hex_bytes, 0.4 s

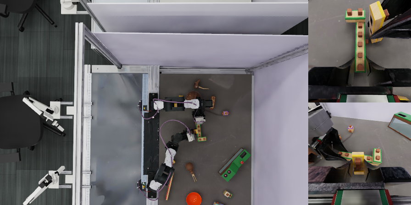R 258 1934 -174, 94 20 29, 29 4 -96, 31. L 284 1985 -100, 9 49 -86, -99 0 -10, 31. Camera 2009, -3 100 2, 100 3 0

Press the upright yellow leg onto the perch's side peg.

80E80682B800800800FFF800800800800800800FFF
